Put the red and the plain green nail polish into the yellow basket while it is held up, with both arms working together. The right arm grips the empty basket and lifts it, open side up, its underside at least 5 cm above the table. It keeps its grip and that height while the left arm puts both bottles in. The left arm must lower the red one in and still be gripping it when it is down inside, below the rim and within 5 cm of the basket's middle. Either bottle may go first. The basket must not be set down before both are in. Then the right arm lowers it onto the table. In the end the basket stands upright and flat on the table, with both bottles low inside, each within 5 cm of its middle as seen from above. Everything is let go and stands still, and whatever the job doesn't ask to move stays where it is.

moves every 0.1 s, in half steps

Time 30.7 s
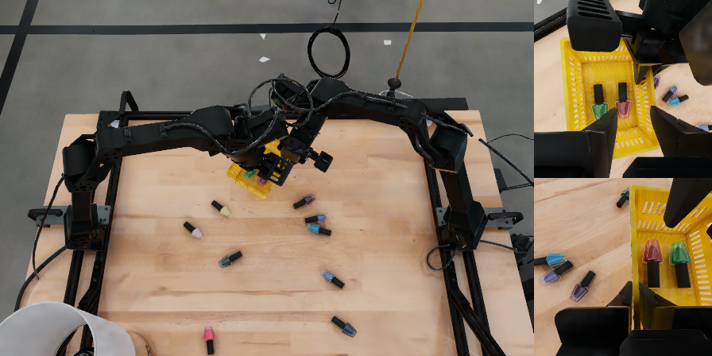C566 R507732356460582460415483550002 L494718352532593517580483442032

L500494500
hold
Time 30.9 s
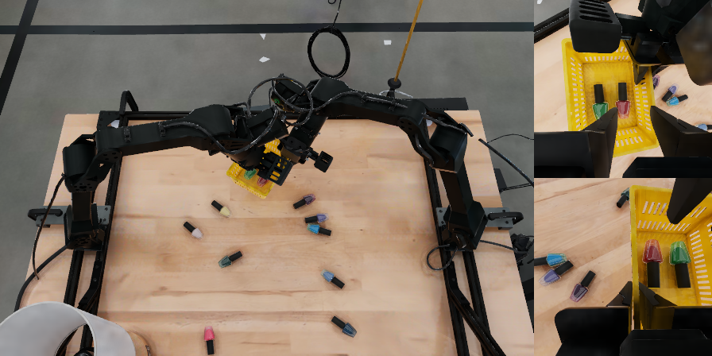C566 R507732356460582460415483550002 L494718352532593517580483443032

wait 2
R498510499
R498522499
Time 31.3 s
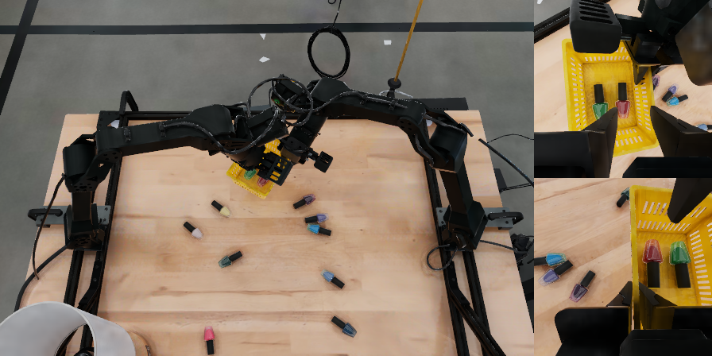C566 R506733357460582460415483550002 L494718352532593517580483443032

R496534499500502500498
R496542499501502498498
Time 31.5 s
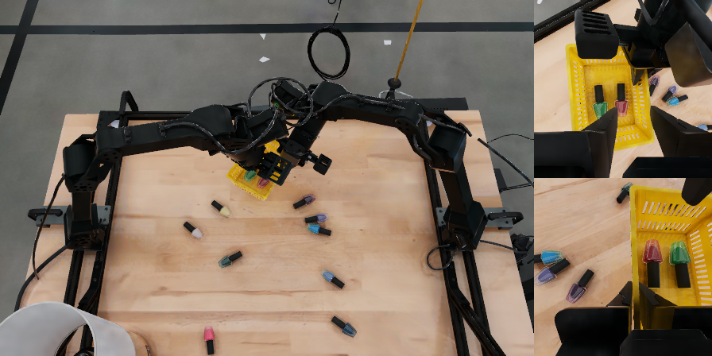C566 R506737356460582460416483551002 L494718352532593517580483443032

R496548499501502496498
R496548499
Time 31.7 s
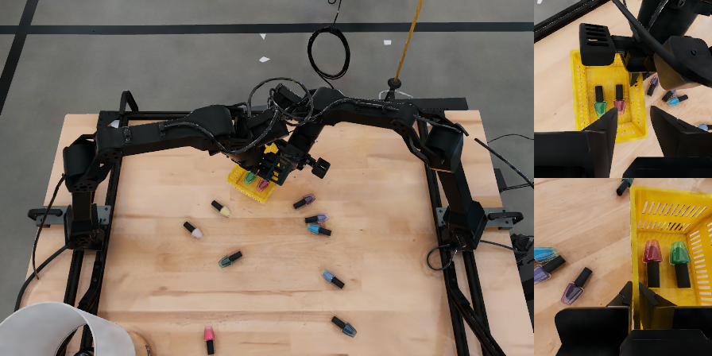C566 R506742356460583461416484551002 L494718352532593517580483443032

R496550499501502496498
R496548499
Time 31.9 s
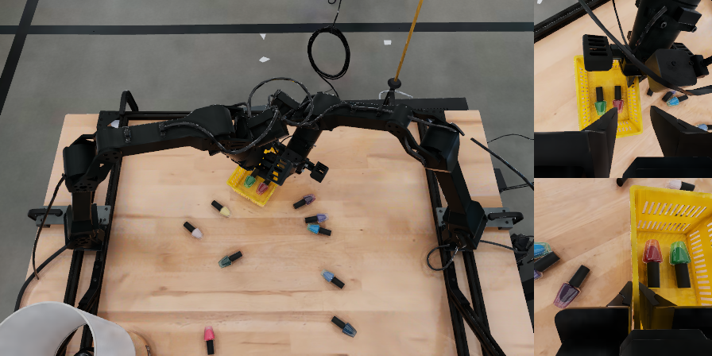C566 R506747356461584461416484552002 L495718352532593517580483443032

R498538499
R498530499501502498498
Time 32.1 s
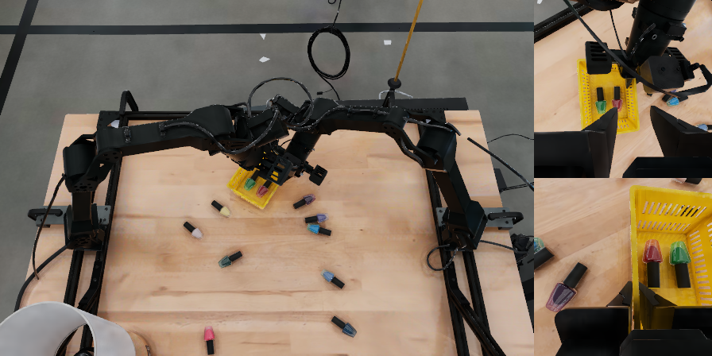C566 R505750356461584462416485552002 L495718352532593517580483443032

R498520499
R500516500
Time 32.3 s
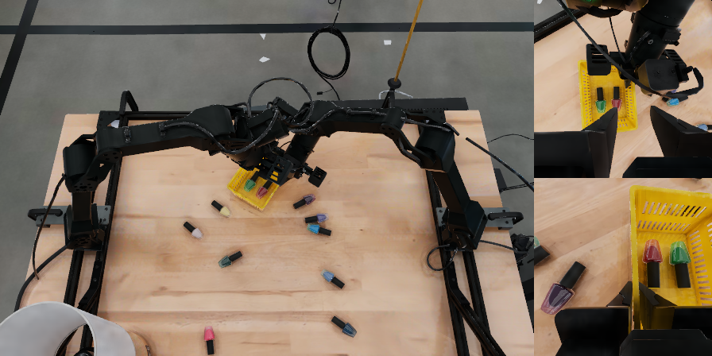C566 R505752356461584462416485552002 L494718352532593517580483443032

R500510500501500498519
R500504500501500498519
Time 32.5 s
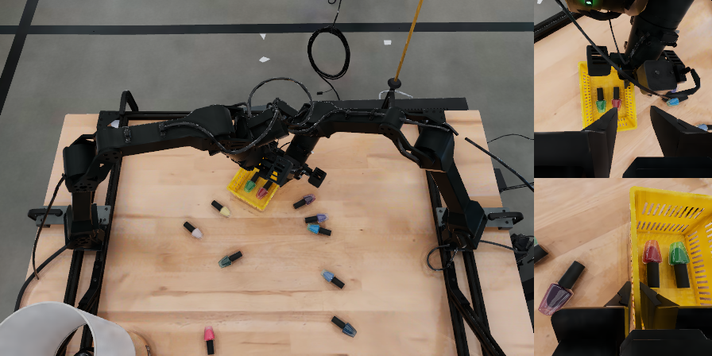C566 R505752356461584462416485552005 L494718352532593517580483443032

R500500500500500500515
hold
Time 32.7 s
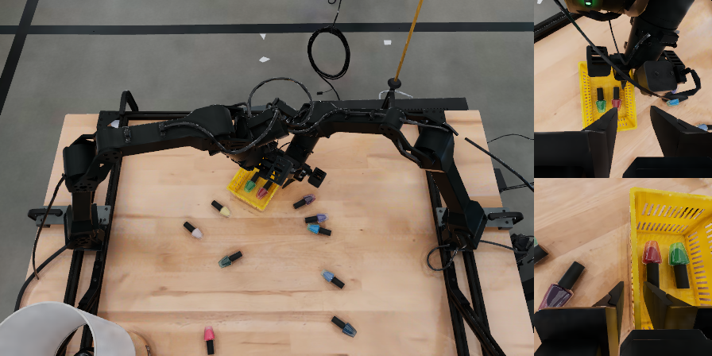C566 R505752356462584462416485552020 L494718352532593517580483443032

hold
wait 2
R505490504
